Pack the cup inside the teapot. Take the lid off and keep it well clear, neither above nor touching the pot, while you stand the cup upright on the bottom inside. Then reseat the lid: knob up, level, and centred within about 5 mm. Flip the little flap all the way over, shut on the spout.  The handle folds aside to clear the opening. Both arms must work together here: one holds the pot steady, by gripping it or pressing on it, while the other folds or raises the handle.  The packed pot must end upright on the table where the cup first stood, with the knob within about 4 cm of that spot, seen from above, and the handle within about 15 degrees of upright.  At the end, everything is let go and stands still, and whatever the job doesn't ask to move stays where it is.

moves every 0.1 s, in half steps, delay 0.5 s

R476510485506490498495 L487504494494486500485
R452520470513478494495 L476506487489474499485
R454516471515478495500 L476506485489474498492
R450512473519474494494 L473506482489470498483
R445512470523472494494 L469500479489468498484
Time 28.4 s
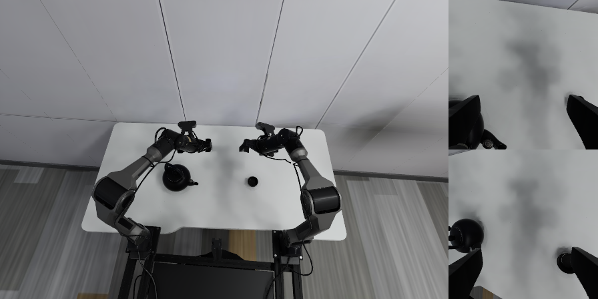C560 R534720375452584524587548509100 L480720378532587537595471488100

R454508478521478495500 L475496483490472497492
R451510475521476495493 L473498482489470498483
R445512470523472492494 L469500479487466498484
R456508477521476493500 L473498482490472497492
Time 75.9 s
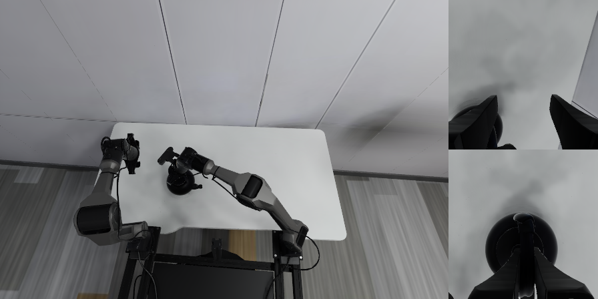C560 R456738356469594518551500586012 L412723369495593536490464593060

R547434513513498521490
R551436514513500521490
R547438513513500521490
R549440515513500519490
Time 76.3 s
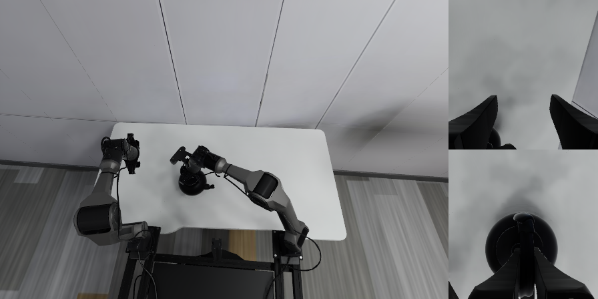C560 R471737357471594517552501586012 L412723369495593536490464593060

R555442517513498519490
R548442517513498519490
R553444518513500519490
R555446517514500516490
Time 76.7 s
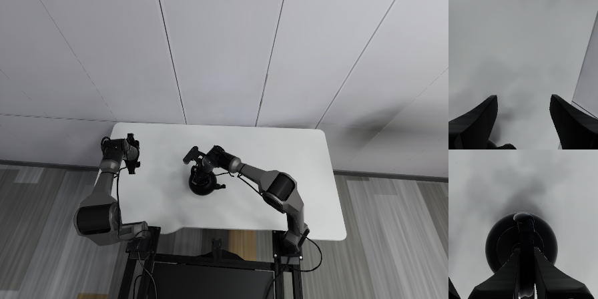C560 R483735356470594516551502586012 L412723369495593536490464593060

R548448517514500516490
R553450518514500516490
R557452518514500516490
R551454519514500516490
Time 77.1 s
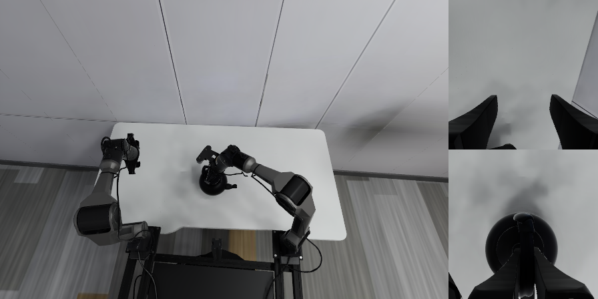C560 R495734357468594516551503586012 L412723369495593536490464593060

R555456519515500514490
R560458520515500514490
R555458519515502512490
R559460518513502513490
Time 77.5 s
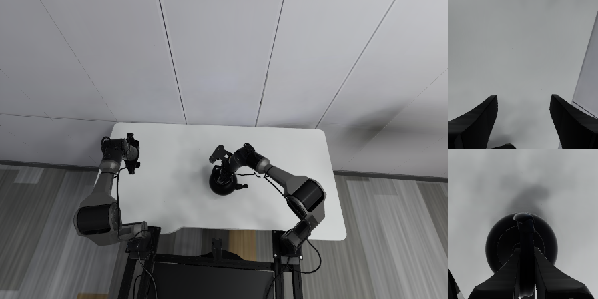C560 R508733357467593515551504586012 L412723369495593536490464593060

R565462516512500511490
R555464513512500511490
R548468511511500509490
R546470512511500509490
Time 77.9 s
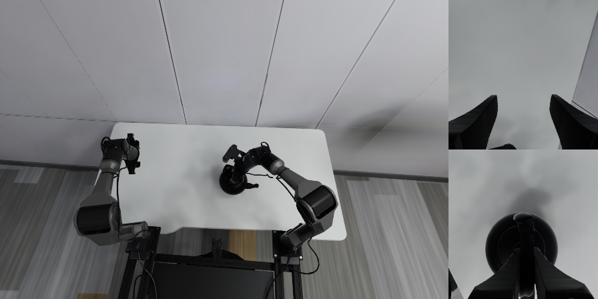C560 R520732357465592516550504586012 L412723369495593536490464593060

R546474512511500509490
R546478512511500507490
R529490511511500507490
R512498511511500507490
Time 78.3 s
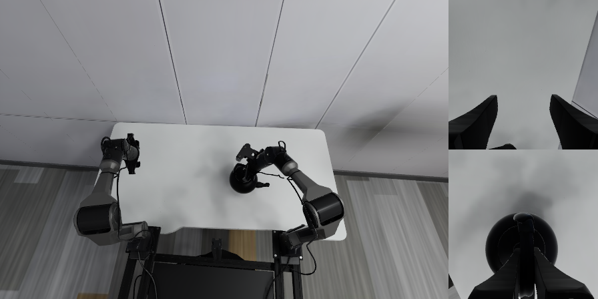C560 R531731358464592517551504586012 L412723369495593536490464593060

R498504511511500507490
R493506515511502507490
R492504520511504507490
R493502522511504507490
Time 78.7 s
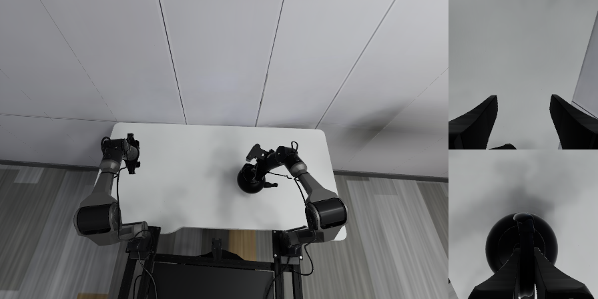C560 R541733358463591517550504586012 L412723369495593536490464593060

R493494522510504505490
R493488522510504505490
R494484519510504505490
R493482517508504506490
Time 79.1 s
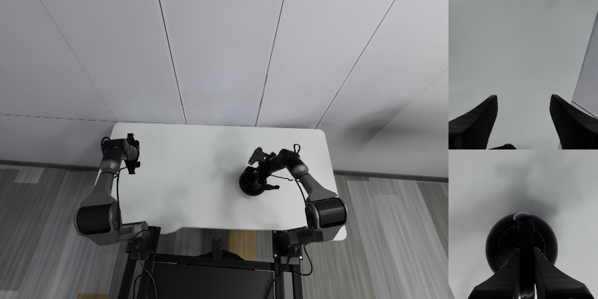C560 R541737357462591516549505587012 L412723369495593536490464593060

R493480515508504506534
R493476515508504504534
R494478515508502504525
R498486507504500501506
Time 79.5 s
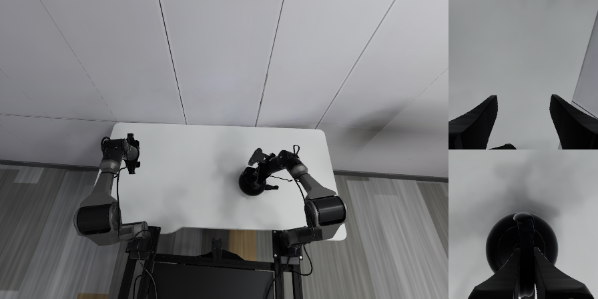C560 R541738358461591518549504587012 L412723369495593536490464593060

R513470494502500499509
R524446483500500500508
R534432476498500501512
R536430471497500499508
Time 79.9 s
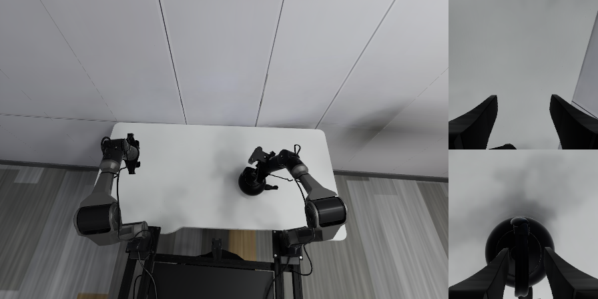C560 R540736360460589521550502586044 L412723369495593536490464593060

R526456476
R516480484
R507500489
R504504492
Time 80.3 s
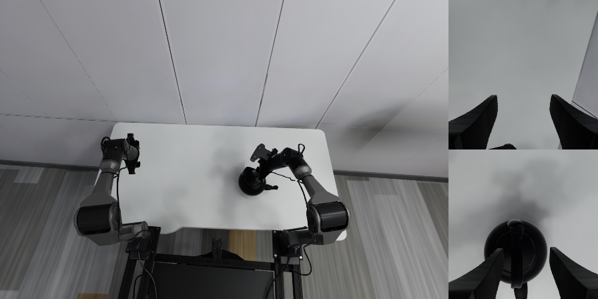C560 R543728360459588524551500586056 L412723369495593536490464593060

R504502494
R504502494
R502502495
R501502496
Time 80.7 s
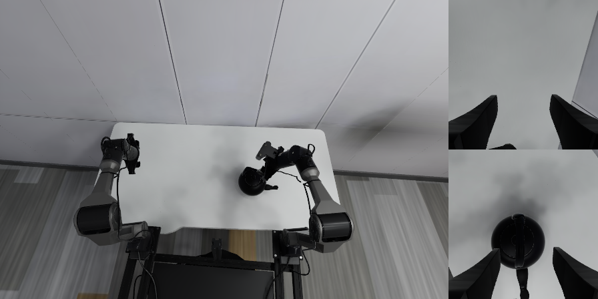C560 R546722357459588523551501586059 L412723369495593536490464593060

hold
hold
hold
hold
hold
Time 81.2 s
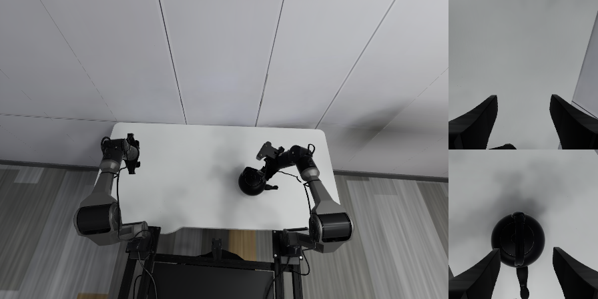C560 R546722357460589523551501586059 L412723369495593536490464593060

hold
hold
hold
hold
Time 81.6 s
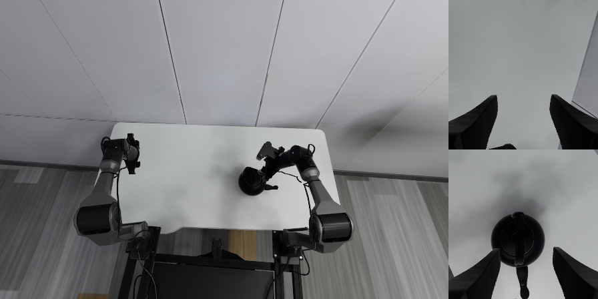C560 R546722357460589523551501586059 L412723369495593536490464593060

hold
hold
hold
hold
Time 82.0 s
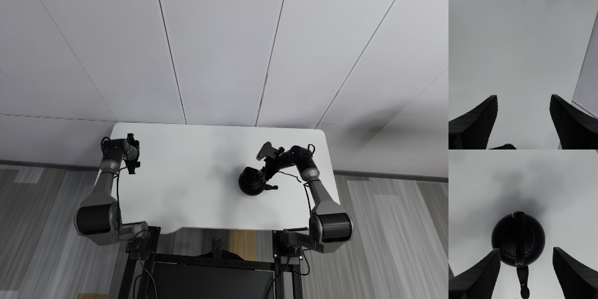C560 R546722357460589523551501586059 L412723369495593536490464593060

done
